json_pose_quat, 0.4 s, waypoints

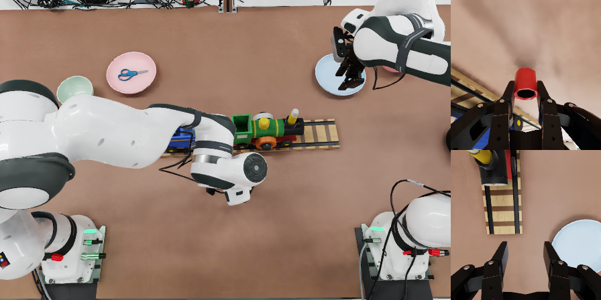R 440 -341 242, -2 10 -99, 100 1 -2, 48. L 190 68 44, 20 34 -92, -88 48 -1, 32. Camera -94 16 1035, 36 1 -93, -1 -100 -1
{"right": {"position": [0.440, -0.341, 0.242], "rotation": [0.045, -0.703, -0.710, -0.027], "gripper": 0.048}, "left": {"position": [0.190, 0.068, 0.044], "rotation": [0.177, -0.500, 0.842, 0.099], "gripper": 0.032}}

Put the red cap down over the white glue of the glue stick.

{"right": {"position": [0.461, -0.265, 0.229], "rotation": [0.251, -0.813, -0.518, -0.084]}, "left": {"position": [0.230, 0.061, 0.162], "rotation": [0.062, -0.507, 0.858, 0.052], "gripper": 0.000}}
